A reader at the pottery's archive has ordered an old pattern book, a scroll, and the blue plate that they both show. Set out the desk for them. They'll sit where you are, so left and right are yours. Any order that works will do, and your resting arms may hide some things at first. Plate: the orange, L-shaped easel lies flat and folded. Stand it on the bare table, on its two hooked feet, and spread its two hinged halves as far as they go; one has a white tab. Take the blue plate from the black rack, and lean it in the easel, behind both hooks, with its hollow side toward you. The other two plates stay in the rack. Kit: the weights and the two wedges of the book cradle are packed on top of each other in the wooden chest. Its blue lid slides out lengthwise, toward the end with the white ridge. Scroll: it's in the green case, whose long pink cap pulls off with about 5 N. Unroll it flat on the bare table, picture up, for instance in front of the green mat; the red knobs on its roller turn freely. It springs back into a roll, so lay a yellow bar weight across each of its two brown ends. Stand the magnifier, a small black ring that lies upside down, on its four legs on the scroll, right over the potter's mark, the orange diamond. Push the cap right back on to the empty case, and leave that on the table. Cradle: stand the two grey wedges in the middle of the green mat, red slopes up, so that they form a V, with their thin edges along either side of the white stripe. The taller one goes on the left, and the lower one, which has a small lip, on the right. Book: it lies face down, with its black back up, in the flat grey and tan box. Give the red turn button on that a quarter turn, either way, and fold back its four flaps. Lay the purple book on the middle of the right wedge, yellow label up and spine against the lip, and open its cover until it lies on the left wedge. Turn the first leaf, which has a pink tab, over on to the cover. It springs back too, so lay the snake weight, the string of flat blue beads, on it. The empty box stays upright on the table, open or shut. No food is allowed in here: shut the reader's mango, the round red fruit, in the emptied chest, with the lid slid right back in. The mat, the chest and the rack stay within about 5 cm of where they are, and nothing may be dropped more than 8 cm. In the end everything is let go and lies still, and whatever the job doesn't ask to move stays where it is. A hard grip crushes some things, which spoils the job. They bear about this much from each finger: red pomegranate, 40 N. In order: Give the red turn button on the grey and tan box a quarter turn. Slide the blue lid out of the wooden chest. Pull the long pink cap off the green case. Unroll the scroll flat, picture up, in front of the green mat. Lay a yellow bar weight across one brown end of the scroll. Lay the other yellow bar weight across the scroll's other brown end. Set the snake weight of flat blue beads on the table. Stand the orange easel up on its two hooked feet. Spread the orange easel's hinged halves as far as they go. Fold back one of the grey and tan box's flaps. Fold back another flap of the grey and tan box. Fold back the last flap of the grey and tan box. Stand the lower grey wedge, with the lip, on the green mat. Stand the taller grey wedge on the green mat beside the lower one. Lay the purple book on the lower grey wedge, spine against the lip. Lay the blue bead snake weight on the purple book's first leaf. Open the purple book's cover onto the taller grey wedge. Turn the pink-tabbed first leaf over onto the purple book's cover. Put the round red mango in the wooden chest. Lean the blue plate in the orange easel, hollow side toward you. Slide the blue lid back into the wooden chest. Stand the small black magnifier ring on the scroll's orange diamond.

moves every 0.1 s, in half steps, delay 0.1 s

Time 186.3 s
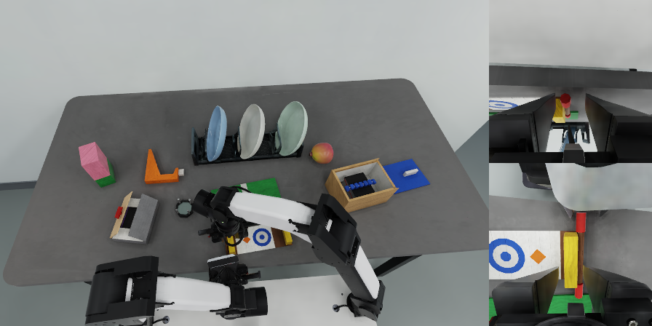C556 R487711318499600499401499484031 L486717301489573567401499484033

R585450527498536498500 L449412545492500500500
R600454534498544498500 L438406565490504501500
R598456533498544498500 L435412563488508505500
R598458531498544498500 L435412563488508505500
R598460531498544498500 L437412563488508505500
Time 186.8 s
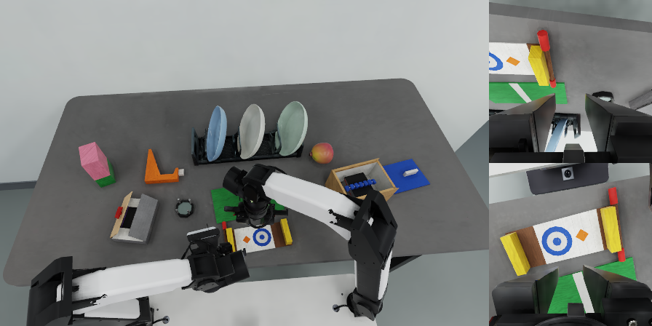C556 R508697326499600499401499513031 L476697309492582557402503482033

R600468534500544498500 L434428569486508505500
R602474534500542498500 L432446574486508505500
R604480536498542498500 L429468582486510505500
R604484536498542498500 L429480590486510505500
R604486536498542500500 L431488594488510503500
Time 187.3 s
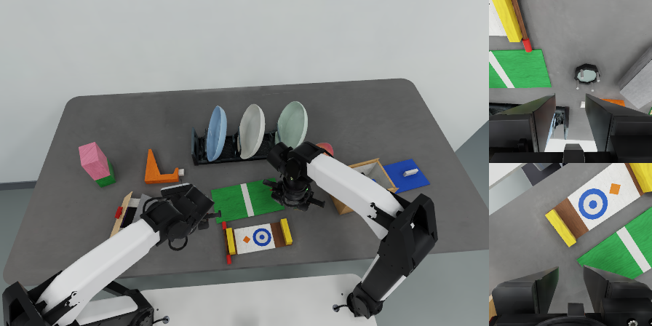C556 R533690335499600500412499547031 L461686326495591542401502484033

R604484536498542500500 L431488596488508501500
R602486536498542500500 L429488596488508503500
R600488535500540500500 L427490594486508505500
R600494537500540500500 L427496590484508505500
R600500539500540500500 L427500586484506505500
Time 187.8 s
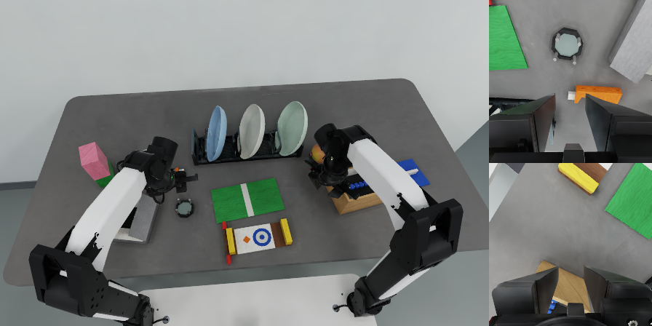C556 R558687345499600500434500575031 L445685350499596528401503487033

R600510539498540500500 L428518578484506505500
R598516541498538500500 L428532572482504505500
R588514539500536500500 L430552564480504503500
R578512536502532500500 L431562560482504503500
R564510530500526500500 L437560551484504505500
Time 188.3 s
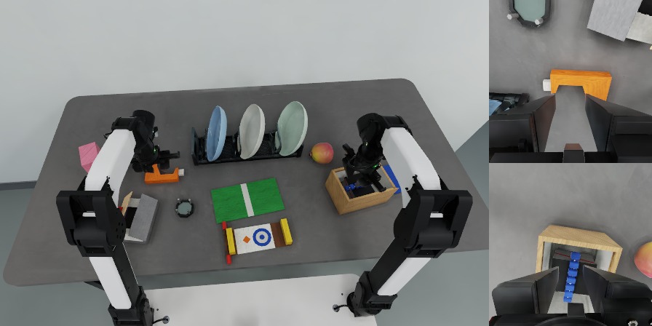C556 R582689355499600500461500592031 L429694369502599513401503489033

R555510525500524500500 L443552547486504505500
R539508518500518500500 L454540538486504505500
R529506514500514500500 L460536530488504505500
R514504507500508500500 L467526518490504505500
R506502502 L471518514492502506500
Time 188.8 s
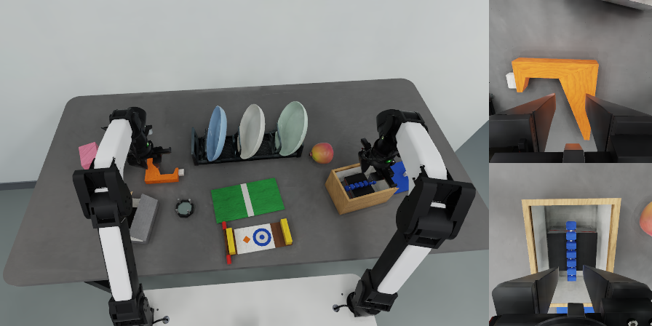C556 R593691360499600500475500597031 L420706379503600502401504490033

L482508505496502506500
L488502499498502506500
L490498497500500506500
L490498497500500506500
L490498497500500506500
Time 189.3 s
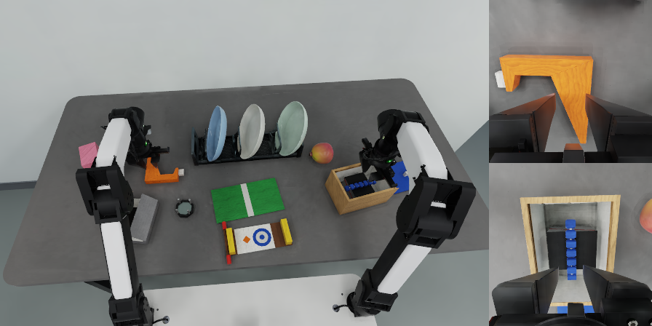C556 R593691360499600500476500597031 L418709381504600500400504491033

L490496499500500506500
L492496500500500506500
L494496500
L496498500
hold
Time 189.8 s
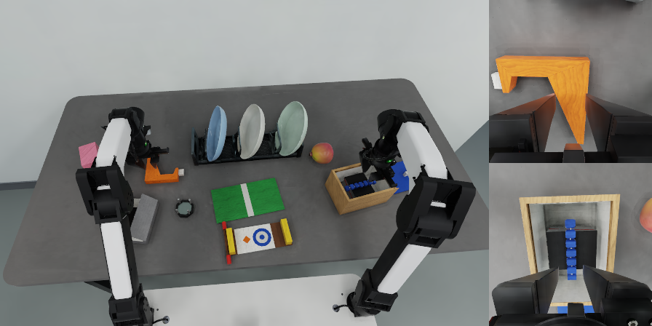C556 R594691360499600500477500597031 L417709380502600499400502491033

hold
hold
R500508500500498500500 L500500500500500500533
R498516502500496500500 L500504500500500500533
R498528502500494500500 L500508502500500500519
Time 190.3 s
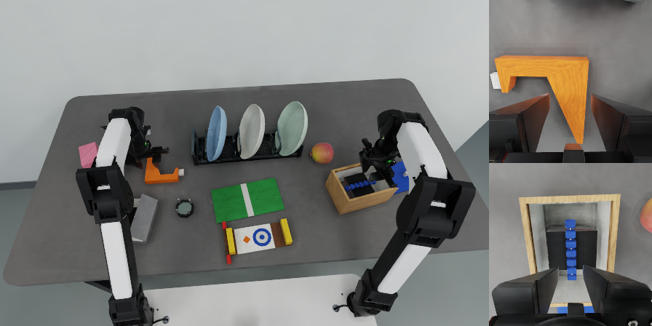C556 R593692360499600500477500597031 L417708380501600499400501491055

R498534504500492500500 L500510502
R498534504 L500514502
R500532504 L500520502
R500530504 L500528500
R500530502 L500536500
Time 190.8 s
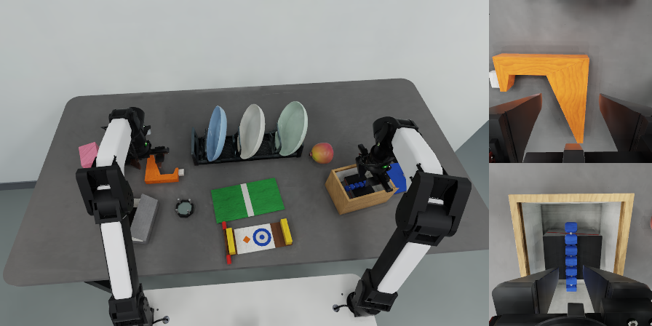C556 R593699360499600499474501597031 L417710381501600500400501491065

R500526502 L500532500
R500520502 L500526500
R500510502 L500518500
R500504502 L500512500
L500510500
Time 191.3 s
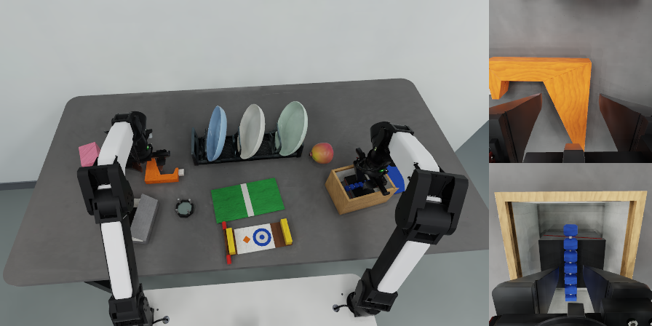C556 R593704360499600500474500597031 L417714381501600500400501491065

L500510500
L500510500
L500506498
L500504498
hold
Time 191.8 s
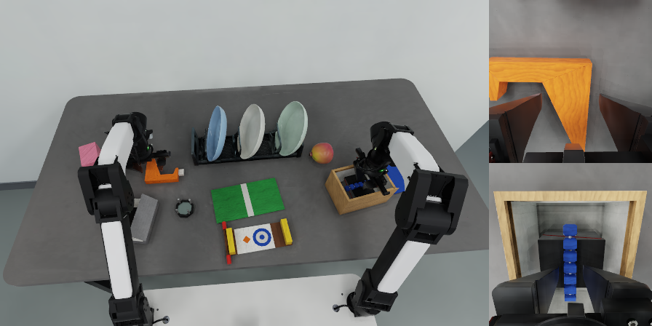C556 R593704361499600500474500596031 L417715381501600500400501491065

hold
hold
hold
R498502500 L500502500
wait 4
R500500500500500500474 L500502500500500500466
R500500500500500500474 L500502500500500500466
